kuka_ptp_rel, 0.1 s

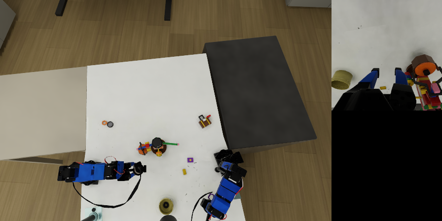R joints -45 7 14 70 89, -169 -203 46, 1 0 -100, 60 80 1, 21. L joints -5 -26 31 63 92, 0 105 95, -2 -37 -93, 100 -6 0, 31. Camera -25 -43 894, 33 -1 -94, -8 -100 -1

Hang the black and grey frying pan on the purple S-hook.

R: PTP_REL {A1 -0.23, A2 0.43, A3 0.35, A4 -0.65, A5 0.98}
R: GRIP(10.4)
